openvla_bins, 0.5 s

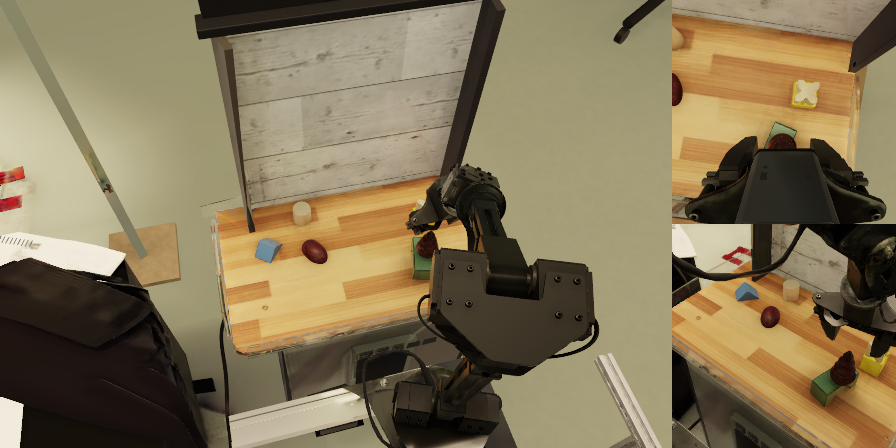R 137 -4 778, -11 25 96, 93 -31 19, 43. Camera 744, 0 -56 -83

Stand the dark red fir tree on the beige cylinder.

128 142 148 133 129 128 162
